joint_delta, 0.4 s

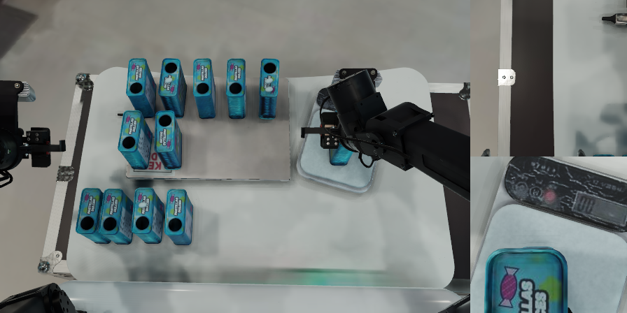R joints 29 94 54 -22 14 25, 344 -159 116, 47 0 -89, 0 -100 0, 35. L joints 19 68 47 -39 8 17, 282 373 180, 46 1 -89, 1 -100 -1, 44. Camera 0 1 872, 36 5 -93, 3 -100 -4

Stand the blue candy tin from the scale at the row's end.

R500502498498498501551 L500500500500500500499
